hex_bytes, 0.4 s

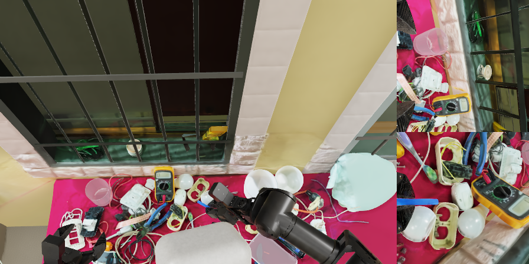R 32 1273 374, -50 81 31, 52 -1 85, 8. L -335 1101 262, 22 56 80, 97 0 -26, 92. Camera 1334, 0 88 47, 100 1 0

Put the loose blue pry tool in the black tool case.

82C8047BF7E0813833FFF800800800800800800000
